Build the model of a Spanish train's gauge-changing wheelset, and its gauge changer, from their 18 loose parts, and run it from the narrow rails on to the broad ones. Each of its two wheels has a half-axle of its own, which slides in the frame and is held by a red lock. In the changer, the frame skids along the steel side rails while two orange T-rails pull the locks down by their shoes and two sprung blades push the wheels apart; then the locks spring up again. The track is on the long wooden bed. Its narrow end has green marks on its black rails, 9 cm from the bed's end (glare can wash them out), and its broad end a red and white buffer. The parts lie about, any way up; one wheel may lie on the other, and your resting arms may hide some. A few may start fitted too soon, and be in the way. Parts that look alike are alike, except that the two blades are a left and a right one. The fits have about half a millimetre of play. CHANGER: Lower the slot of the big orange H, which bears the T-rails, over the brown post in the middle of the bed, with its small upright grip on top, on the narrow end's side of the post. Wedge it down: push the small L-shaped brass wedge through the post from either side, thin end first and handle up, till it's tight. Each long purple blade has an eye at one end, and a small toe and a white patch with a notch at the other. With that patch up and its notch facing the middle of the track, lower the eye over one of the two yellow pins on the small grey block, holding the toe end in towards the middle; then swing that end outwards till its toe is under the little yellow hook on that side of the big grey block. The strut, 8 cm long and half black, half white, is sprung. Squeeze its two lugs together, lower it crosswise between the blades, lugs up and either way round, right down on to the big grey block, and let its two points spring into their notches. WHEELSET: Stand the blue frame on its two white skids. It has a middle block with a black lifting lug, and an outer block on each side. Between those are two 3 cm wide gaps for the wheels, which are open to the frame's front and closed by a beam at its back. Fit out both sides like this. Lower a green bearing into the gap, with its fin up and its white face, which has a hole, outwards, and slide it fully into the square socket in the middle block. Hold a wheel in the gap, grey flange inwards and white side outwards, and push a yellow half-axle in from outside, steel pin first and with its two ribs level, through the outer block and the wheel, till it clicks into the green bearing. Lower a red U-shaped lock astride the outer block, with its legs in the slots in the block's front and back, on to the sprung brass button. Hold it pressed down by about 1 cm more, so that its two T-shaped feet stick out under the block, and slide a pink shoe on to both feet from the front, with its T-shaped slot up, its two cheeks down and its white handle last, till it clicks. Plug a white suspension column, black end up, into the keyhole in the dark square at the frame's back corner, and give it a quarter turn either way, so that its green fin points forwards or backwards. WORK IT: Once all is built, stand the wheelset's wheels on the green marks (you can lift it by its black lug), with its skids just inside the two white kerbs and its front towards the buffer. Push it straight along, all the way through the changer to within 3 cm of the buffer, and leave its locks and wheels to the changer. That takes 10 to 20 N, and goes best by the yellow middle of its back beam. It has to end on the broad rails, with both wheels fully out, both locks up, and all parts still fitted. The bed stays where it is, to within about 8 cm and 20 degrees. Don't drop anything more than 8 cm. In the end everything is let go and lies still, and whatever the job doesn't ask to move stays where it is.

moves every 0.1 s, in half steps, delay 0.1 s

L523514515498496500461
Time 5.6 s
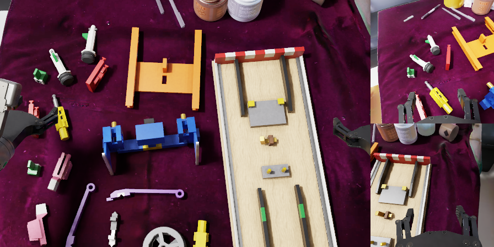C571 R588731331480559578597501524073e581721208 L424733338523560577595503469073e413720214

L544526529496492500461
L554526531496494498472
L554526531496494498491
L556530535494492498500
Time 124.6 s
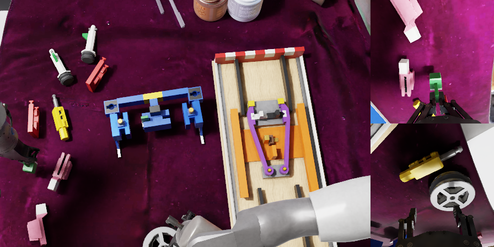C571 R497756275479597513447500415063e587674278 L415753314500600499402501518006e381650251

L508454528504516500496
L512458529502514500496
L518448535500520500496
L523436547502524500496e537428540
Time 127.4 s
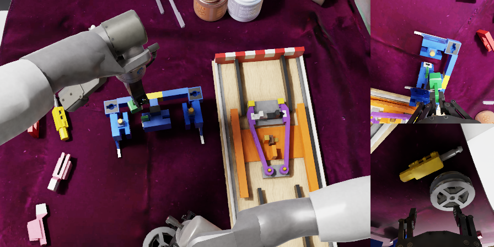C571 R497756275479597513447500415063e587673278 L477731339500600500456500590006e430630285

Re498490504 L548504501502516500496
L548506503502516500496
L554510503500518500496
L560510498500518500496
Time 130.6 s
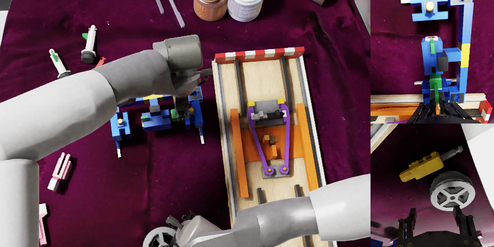C571 R497756275479597514447500415063e586672278 L498746339500600501484499599006e445645291

L500512500
L500512500
L500512500
L500512500
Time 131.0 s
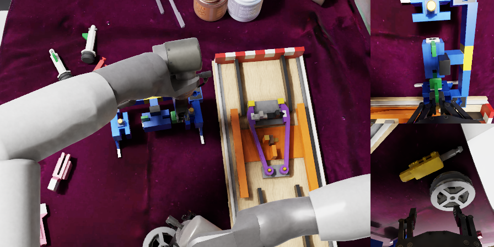C571 R497756275479597514447500415063e586672278 L497749339500600500483500599006e445647291

L502512500
L502506500
hold
L498500500
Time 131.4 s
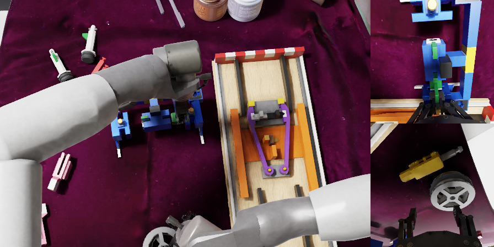C571 R497756275479597514447500415063e586672278 L497751339500600500483500599006e445648291

L496500500
L492500499
L488500497
L490498499
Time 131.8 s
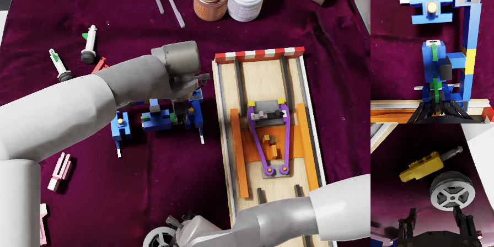C571 R497756275479597514447500415063e586672278 L496751338500600500483500599006e444648291

L488498499
L486498497
L488500499
L488500499
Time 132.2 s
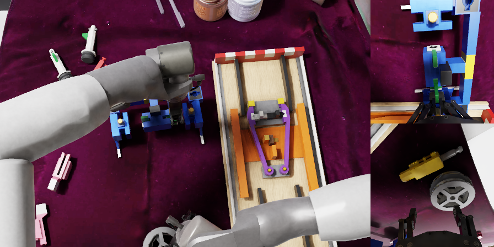C571 R497756275479597514447500415063e586672278 L494751338500600500483500599006e442647291

L486498497
L486498497
L488500499
L488500499
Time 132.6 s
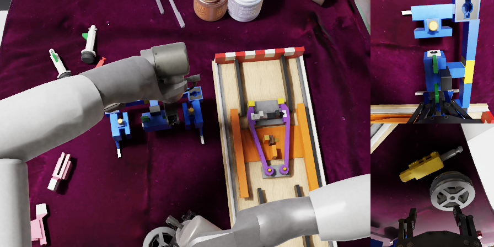C571 R497756275479597514447500415063e586672278 L492751338500600500483500599006e440647291

L488500499
L492500499
hold
hold
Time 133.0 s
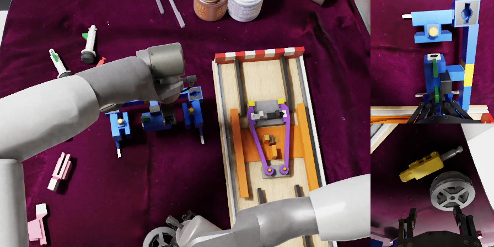C571 R497756275479597514447500415063e586672278 L491751337500600500483500599006e439646291

hold
R500500502500500500460 L498498500500500500517
R500500502500500500460 L498498500500500500517
R500500502500500500472 L498500500500500500514
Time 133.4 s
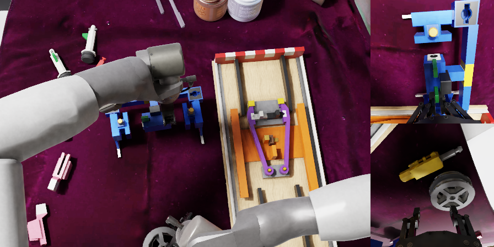C571 R497756275479597513447500415042e586672278 L490751338500600500483500599013e439646291

R500500500500500500491
hold
hold
hold
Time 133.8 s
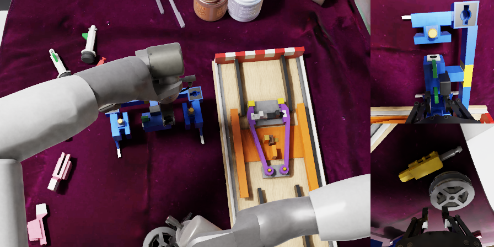C571 R497756275479597513447500415024e585672279 L490751338500600500483500599021e438646291

hold
R496512504491500487500
R492524506484500475500
R485524519486500471500
R487524517486500473500
R491516515493500484500
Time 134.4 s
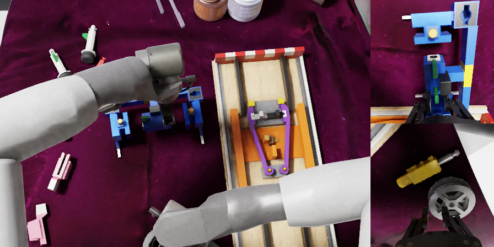C571 R495761275495600502447499415024e574671283 L490751338500600500483500599021e438646291

R497516510500500494500e472484508
R500518504e486488505
R502516506
R502514502
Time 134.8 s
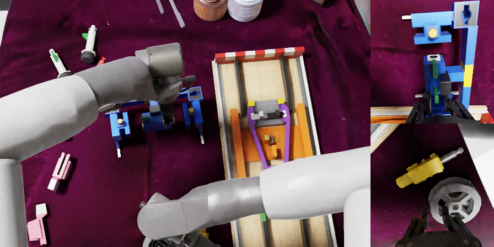C571 R494764276500600500448500415024e567670284 L490751338500600500483500599021e438646291

R500514500
R500516500
R500516500
R500510498
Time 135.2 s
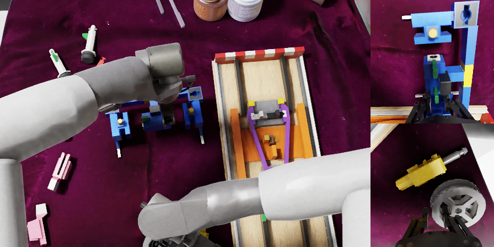C571 R494766277500600500448501415024e567671284 L490751338500600500483500599021e438646291

R500504498
hold
hold
R500502500500500500476
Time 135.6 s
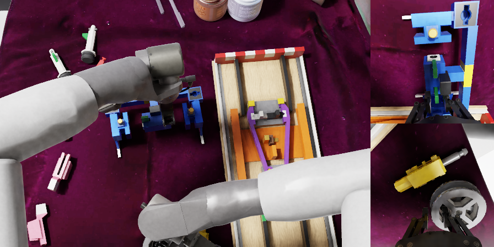C571 R494767277501600500448500415024e567672284 L490751338500600500483500599021e438646291

R500502500500500500476
R500500502500500500487
R500500502500500500487
R500500502500500500487
L502476500500498498500
L502452498500496496500
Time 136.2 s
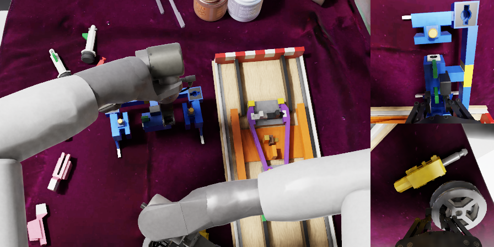C571 R494767277501600500448500415014e567672284 L490751337500600500483500599021e437646290

L502452498497488484500
L501466492494478474500
L497478486494474472500
L499484480494474472500
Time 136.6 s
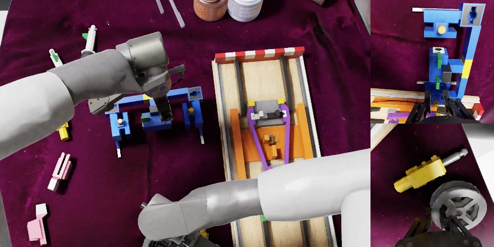C571 R494767277501600500448500415014e567672284 L490743336513599499473505596021e428644288

L499486476494476470500
L499488476494476470500e430510470
L499488476494474470500e434508468
L495490476494474472500
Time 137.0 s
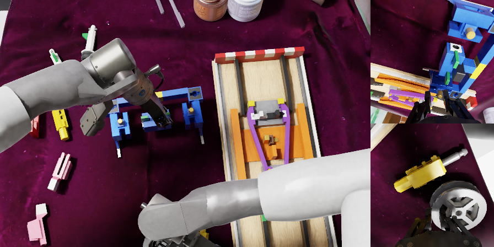C571 R494767277500600500448500415014e567672284 L491740332534594499458516589021e413647283

L495490476494476472500
L496492474494476472500
L496490474494474472500
L496492474492474472500
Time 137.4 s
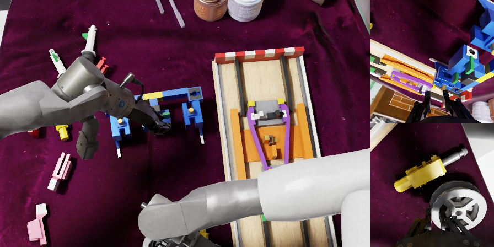C571 R494767277500600500448500415014e567672284 L490737327552585504447529579021e400651275

L498492474494476470500
L496494474494476470500
L494494472492474472500
L496494474492474472500
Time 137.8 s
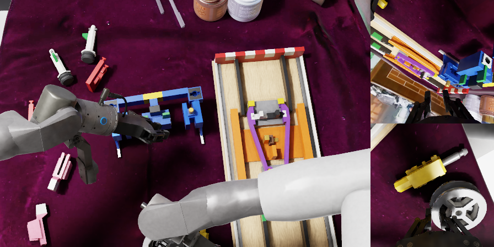C571 R494767277500600500448500415014e567672284 L489735323568572512441545567021e390656265

L496494474494476472500
L494496472494476472500
L494496472492474472500
L494498470492476472500
